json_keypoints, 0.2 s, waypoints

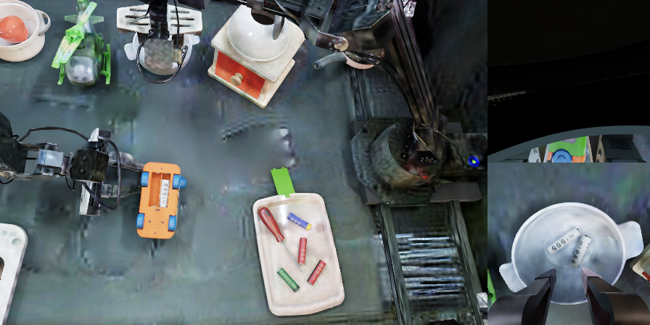R 230 26 59, -1 -1 -100, 0 -100 1, 27. L -35 59 14, -4 -91 -41, 98 -11 16, 22. Camera -253 3 713, 33 -18 -92, -7 -98 17
{"right": {"points": [231.2, 27.3, 179.2, 230.3, 49.7, 59.0, 230.5, 3.0, 59.4]}, "left": {"points": [-30.3, 167.9, 63.6, -14.2, 56.3, 17.3, -55.2, 61.0, 10.7]}}

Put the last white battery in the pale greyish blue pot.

{"right": {"points": [208.7, 25.6, 232.9, 212.7, 50.3, 113.2, 211.6, 2.8, 112.7]}, "left": {"points": [-30.2, 167.8, 63.6, -24.6, 57.5, 15.7, -44.3, 59.7, 12.5]}}
